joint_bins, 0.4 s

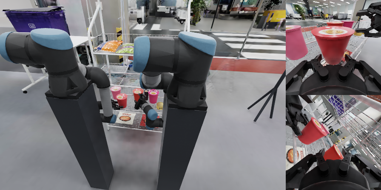R joints -176 40 49 -265 -60 -57, 532 50 -405, 82 57 -6, 37 -44 82, 64. L joints -181 39 53 -240 -130 22, 526 221 -500, 64 -65 -40, -71 -70 0, 85. Camera -466 -144 323, 82 12 -57, 14 -99 0

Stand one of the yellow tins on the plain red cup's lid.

130 129 134 124 110 161 255 129 127 133 122 130 126 255
